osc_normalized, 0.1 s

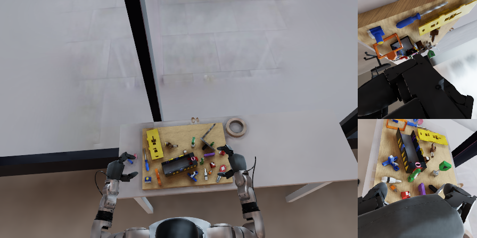R 316 -185 148, 29 75 -59, 90 -2 43, 95, tips -17 20 126, -20 128 124, -47 34 57. L 309 189 154, 28 -88 -38, 90 10 41, 54, tips 29 46 121, 32 108 127, 51 33 44. Camera -41 -21 1173, 49 0 -87, -3 -100 -2

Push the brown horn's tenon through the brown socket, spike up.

[0.000, 0.000, 0.000, 0.000, 0.000, 0.000, -1.00, 0.000, 0.000, 0.000, 0.000, 0.000, 0.000, 0.000, 0.000, 0.000, 0.022, -0.025, -0.007, 0.073, -0.040, -0.025, 0.45, -0.003, 0.010, 0.000, 0.000, 0.000, 0.000, 0.000, 0.000, 0.000]
